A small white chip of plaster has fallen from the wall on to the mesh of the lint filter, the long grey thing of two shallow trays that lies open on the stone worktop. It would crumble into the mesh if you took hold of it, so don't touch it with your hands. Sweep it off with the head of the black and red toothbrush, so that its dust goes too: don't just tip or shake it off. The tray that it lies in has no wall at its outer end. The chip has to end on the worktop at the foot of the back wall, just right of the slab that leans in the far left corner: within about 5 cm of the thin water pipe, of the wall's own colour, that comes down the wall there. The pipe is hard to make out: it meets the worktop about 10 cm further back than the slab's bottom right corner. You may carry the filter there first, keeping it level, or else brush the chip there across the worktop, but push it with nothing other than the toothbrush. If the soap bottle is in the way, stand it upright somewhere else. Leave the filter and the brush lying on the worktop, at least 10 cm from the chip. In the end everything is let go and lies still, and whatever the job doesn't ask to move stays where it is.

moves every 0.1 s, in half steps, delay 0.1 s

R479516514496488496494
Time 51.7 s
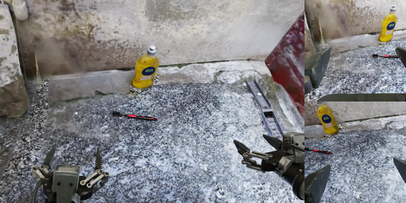C554 R592651337477557579597503526088e677611216 L488650320502530595600499498088e484627157

R460534529495474492494
R470526530496480494500e526472578
R474528532497480492493e524468584
R459534535495472490494
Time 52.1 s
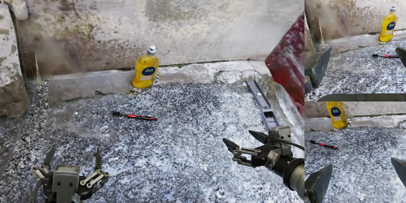C554 R585656340469561573592501539083e679610226 L488650320502530595600499498088e484627157

R474528532497480492500
R471524534496482494493e501486568
R457536535495474492494e496486584
R474526532497480492500
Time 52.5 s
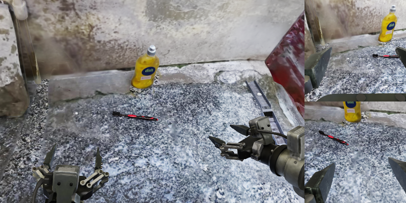C554 R577663346460565564584498554075e679608239 L488650320502530595600499498088e484627157

R473526534497480492493
R457534535495474492494e480496575
R470526532496482494500e487484569
R469526534497480492493
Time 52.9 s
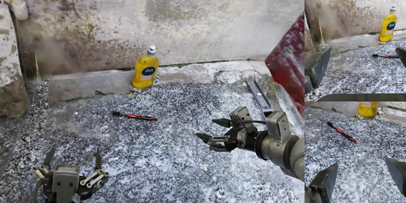C554 R569669351454570555574496567068e676607252 L488650320502530595600499498088e484627157

R459534537495474492494
R469526534496482494500e477486564
R469526534496482494493e477476570
R461534535495472490494
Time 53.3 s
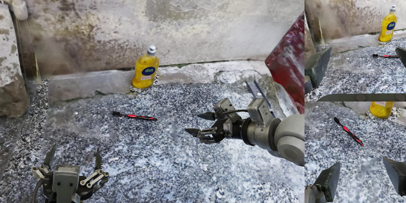C554 R562675356449574545562496578062e672606265 L488650320502530595600499498088e484627157

R469526534497480492500
R467526536496482494493
R459536535493474491494e450476579
R468526532496482494495e459470569
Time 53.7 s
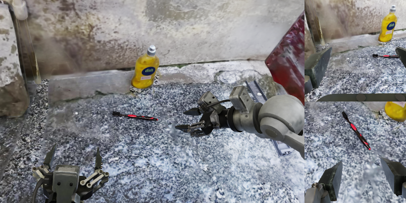C554 R554682361446578532548496588055e664604277 L488650320502530595600499498088e484627157

R471524538499480492493
R461538535493474491494
R467526534497482492500
R471524534499482492493
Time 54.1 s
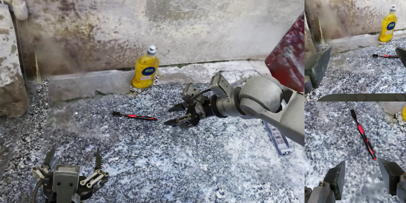C554 R547688367446582521533498594048e653600291 L488650320502530595600499498088e484627157

R468528530494478494494e430478555
R467528534494480494495e426478555
R484514525498490494500
R489514519500492494494
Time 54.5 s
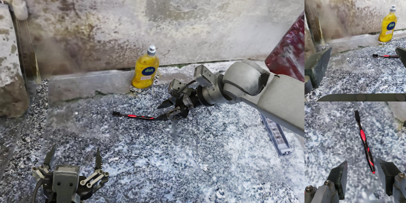C554 R540693371447584511519500598042e641597300 L488650320502530595600499498088e484627157

R487516515498490496494
R483514515498490496500
R489510515498492496500
R489508513500494498500
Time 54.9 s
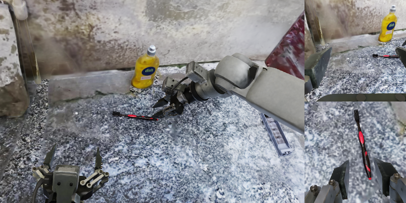C554 R538696374449586506513501599036e633597303 L488650320502530595600499498088e484627157

R491508513500494498500
R491510507498494498500
R491508509498494498500
R493506510
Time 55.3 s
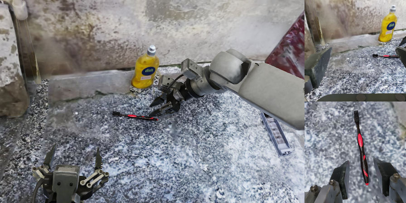C554 R536698375449586503508502600036e627596305 L488650320502530595600499498088e484627157

R495504508
hold
hold
hold
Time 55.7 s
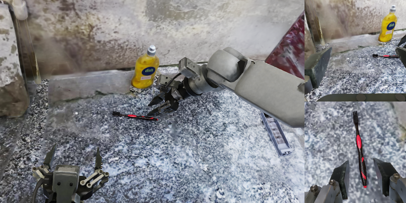C554 R535698376450586502507502600036e623597306 L488650320502530595600499498088e484627157

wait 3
R478518502500498498500
R456538503
R454538497500496500500
R464544497500498500494
R470548504498500500494
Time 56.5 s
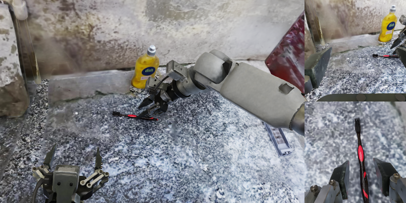C554 R527704377450587502505501600036e614599306 L488650320502530595600499498088e484627157

R474546498498500500495
R484540499
R500524500500502498469
R502512498500502498469
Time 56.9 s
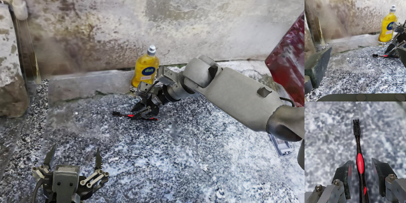C554 R523711377450587501505501600026e603602305 L488650320502530595600499498088e484627157

R502504498500500500479
R504504498498500500489
R504504498498500500489
R502504498500500500489
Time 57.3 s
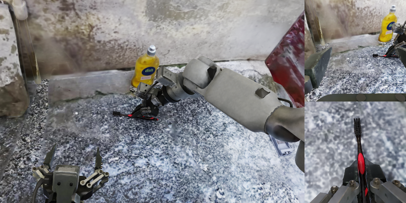C554 R523711377450587501505501600011e603603305 L488650320502530595600499498088e484627157

R496482496
R493458491
R488440495
R484434497
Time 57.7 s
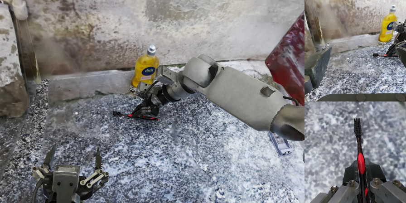C554 R522708376451587501505502600011e606601306 L488650320502530595600499498088e484627157

R488458499
R492480501
R498494502
R500496502
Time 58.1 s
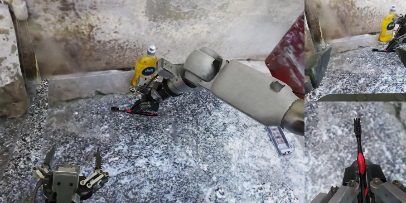C554 R521701375451587501504501600011e611598307 L488650320502530595600499498088e484627157

R500496502
R500496502
R500496502
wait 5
R506490500489510509490 L516502507501498488500
R510478501479518516490 L533504512500494476500
R523480508475522518490 L543506517500494470494
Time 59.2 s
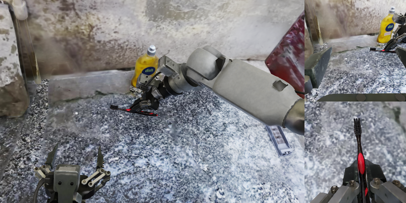C554 R520698375446584498508507599011e612599307 L490650321502530596600493500088e485628157

R521480508474522520490 L543504517500494470494e497514518
R522482506474522520490 L541506517500494472492e483512519
R522482504474520520490 L545504517500496474495
R522482504474520520490 L545504517500496472493
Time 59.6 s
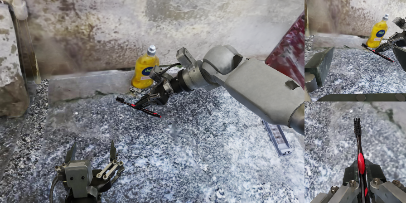C554 R523693376433574492520527594011e614600306 L498651324504529596596472504081e488631161

R520482505474522520490 L543504517500496470495e499514520
R520482503472522520490 L541506517500494470494e484512521
R520482503472522520490 L543506517500496474500
R520482503474522520490 L545506517500496472494
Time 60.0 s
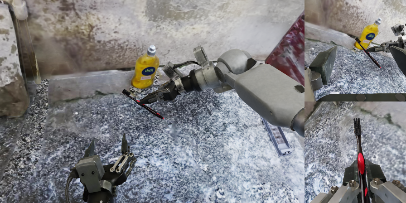C554 R525687376422561490527548583011e615603305 L506652328506528596588452508074e489634165

R520482501474520520490 L541506517500494472495e498514522
R522482502474520520490 L541506515500494472493e484514525
R520482503474522520490 L547506516500496472495
R520482501472520520490 L545506517498494472494
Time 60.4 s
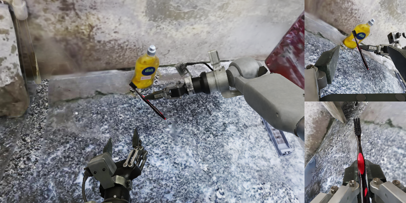C554 R528681377412547493530567569011e618606302 L514652331508526596575435511067e491637169

R516482499474520520490 L543506517498494472500e498514526
R514484501474520520490 L541504517500494470494e480514529
R516486497474520522490 L545506517500496474500
R514486497474520522490 L545508515500496472494
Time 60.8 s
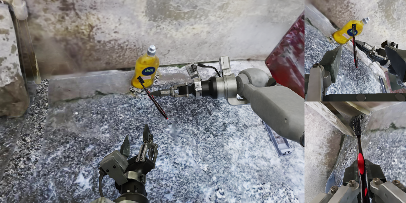C554 R531676378405532499527582550011e622610299 L522653334508525597559421515061e493639173

R510498495485512511490e523512486 L527504510501498482500e480508523
R508498495485512511490e523510486 L525506510499496484500e466510528
R503502492489506507490e511508491 L520502507501498490495e468508524
R505510490e502506494 L516500503e469504518
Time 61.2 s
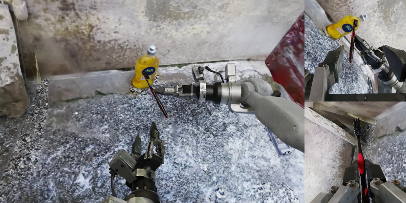C554 R533673379403522506522590537011e627613295 L527654336509523597547413516056e492641177

R504500496487508509490 L518506507499500490500
R502500496487508507490e509512487 L520502507499500488500e482506521
R509502493485510511490 L527502510499496484500e486508525
R508492497479516518490 L535504515502496478500
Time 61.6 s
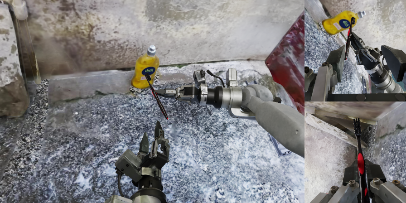C554 R533672378402517509519594529011e629615293 L530655338509523597540410517052e488643181

R507502492485510511490e521510484 L529504510501500484500e492508525
R507508484485508509490 L523508510499498486500e486508529
R506496494479516516490 L527506520499496486494
R511504487473518518490 L536508525499498484494
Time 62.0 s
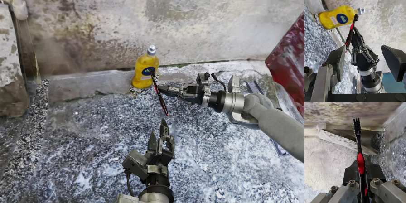C554 R535668380402507519509598515011e634617289 L535656340509521597527406518051e487644187

R509504483473516518490 L528510530501498488495e492512550
R507500482474516520490 L522514534e477512560
R507500486477516518490 L519512536
R507500490481514515490e526504478 L516512531
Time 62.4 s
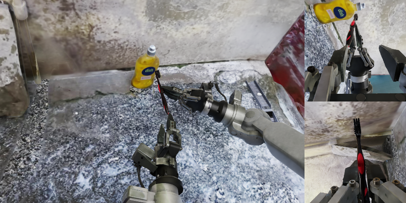C554 R537667379405497531496600496011e640620284 L540657346509520598521404518046e487647195

R506496494485512513490e523494490 L512510525e489506539
R499506488492504503490 L507506513e478502530
R499506490494502504490 L505504510
R502504494492504505490 L507508513
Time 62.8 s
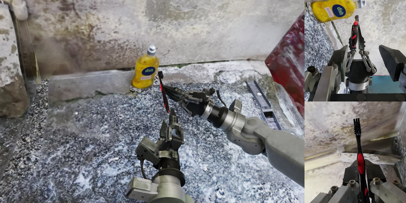C554 R538665379408493539487598487011e644620281 L542659351509520598521404518046e486648202

R504504494489506507490 L507506515
R502500496491508507490e514490499 L507506515e492502523
R502500496492508505490e516486503 L507504513e490500525
R499504490492502503490 L507504513
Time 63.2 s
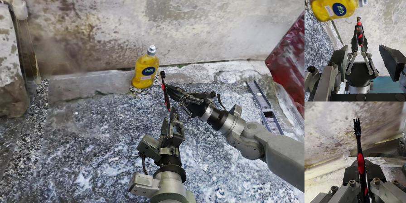C554 R540665380411491544481596482011e646620279 L543660353509520597520404518046e486648205

R499502492 L506504506
R498506494 L502502502
R500506496
R500506496
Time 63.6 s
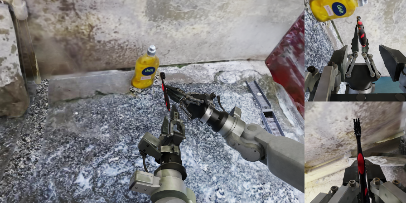C554 R539664379411490545479596480011e647619279 L543660354509520597521404518046e486648207

R500506496
R500506498
hold
hold
hold
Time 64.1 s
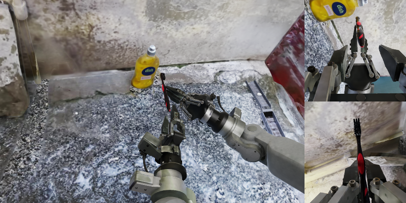C554 R540665379411491545479596479011e647619279 L544660354510520597521404518046e486648208

hold
L498504524
L496510548500500498500
L491510562
L487514561
L491508535500498500460e495498536
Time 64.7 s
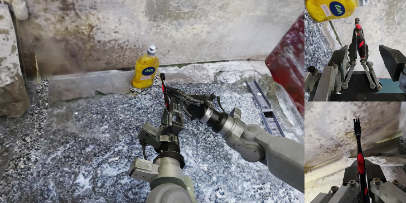C554 R540665379411491545479596479011e647619279 L544662363510520597520404518046e487649213

Re503490508 L493504512500498500460e489498517
Re503490508 L502502500500500500466
L504500500500502500485
L504496500500502500488
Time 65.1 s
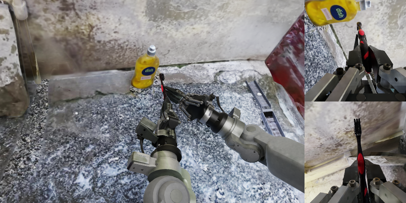C554 R539665378411490545479596479011e647619280 L542663366509520597519404518014e486649217

L504496500500502500488
L504496500500500500488
R502498500500500500525 L504496500
R500498500500500500525 L502496500
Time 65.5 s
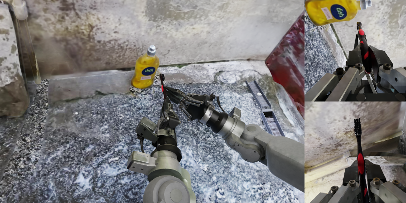C554 R539665378411491545479596479013e647618280 L542663366509521597520404519014e486649217

R500498500500500500521
R498496500500500500508 L496504500
L496504500
L496504500
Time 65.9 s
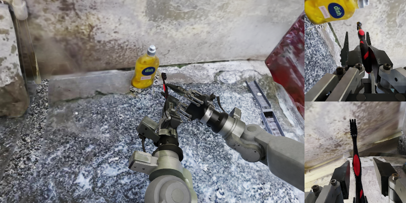C554 R539665378411491545480596479035e648618280 L543662366510520597519404518014e487649217

L496504500
L496502500
R527500486 L498502500
R554500474
R546506477
R544508477500500496500 Le485498509
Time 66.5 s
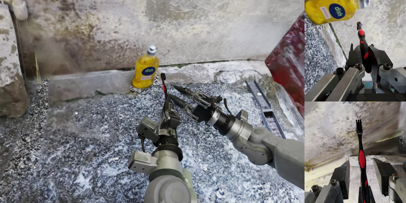C554 R546665376411491546480596479035e652616278 L543663366510520597520404518014e486649217

R550506472502498494500 Le483496511
R574516479503498484500 L498500500500502506490
R573520485504496476500 L494504498499502508490
R571518493506496470507e546446497 L484504499499502516490
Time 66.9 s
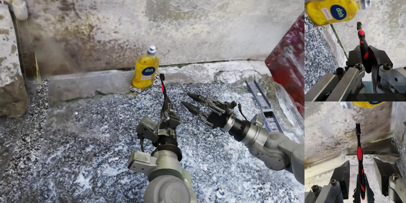C554 R557667372410497544487597481035e660612275 L542663366509521597522404519014e484648219

R570516501508496467507e542444501 L478506496496502522490
R542510501506496478505 L486498499499502514490
R544508503505496480505 L484498497499502516490
R554518498506494472500 L476506494496502526490
